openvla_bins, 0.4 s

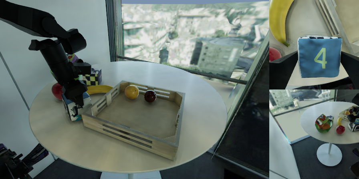R -211 30 455, 13 81 58, 62 39 -69, 86. Camera 322, 2 -87 -49

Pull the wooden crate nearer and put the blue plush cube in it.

128 129 128 128 129 128 243
